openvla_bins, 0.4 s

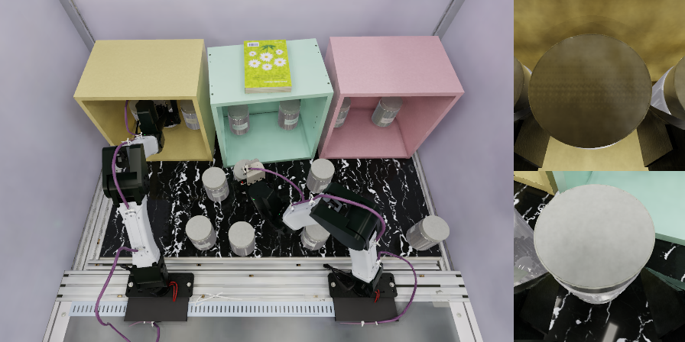R -29 33 1034, -38 -60 70, 91 -37 18, 86. L -350 -232 1147, 0 -70 71, 100 0 0, 80. Camera 974, -1 -49 -87

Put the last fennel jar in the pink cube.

126 126 134 127 129 129 255 128 127 132 128 128 128 145
